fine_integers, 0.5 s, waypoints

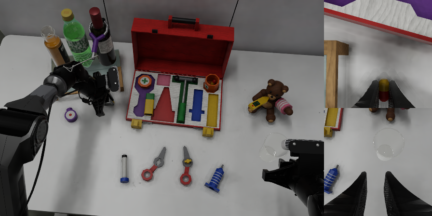R 231 -287 227, 59 4 -81, 7 -100 0, 18. L 447 192 15, 10 -33 -94, -97 -25 -2, 10. Camera 4 -22 954, 42 4 -91, 10 -99 0
23095,-28682,22694,-29667,-1013,-9621,1797,44660,19236,1541,22994,-17816,4228,1006

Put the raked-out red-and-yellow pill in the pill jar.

23100,-28693,22699,-29668,-1012,-9624,1757,43862,17231,4699,24196,-16882,4229,0
